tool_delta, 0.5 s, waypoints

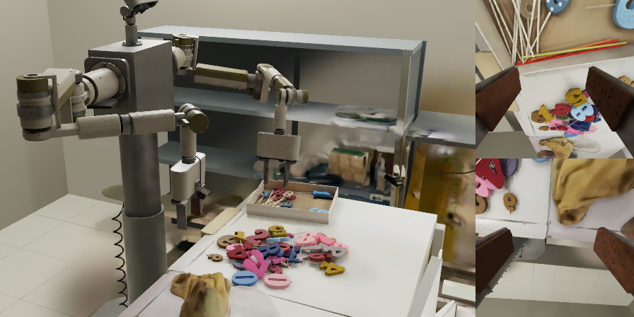R -135 688 1408, -2 100 1, -32 1 -95, 84. L 133 754 1831, -6 98 -21, 90 -4 -44, 68. Camera 882, 0 34 94, 100 0 0

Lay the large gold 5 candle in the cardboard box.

L385563590493493433499
